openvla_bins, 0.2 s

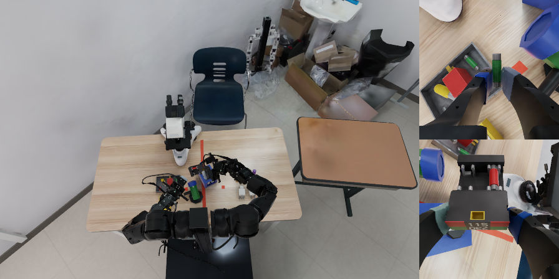R -37 157 1306, -75 12 65, -31 -93 -18, 54. L -162 250 1357, 21 -23 95, 80 59 -3, 9. Camera 1380, -2 -50 -86

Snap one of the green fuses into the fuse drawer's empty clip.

128 128 128 128 128 128 32 138 121 117 142 135 151 0
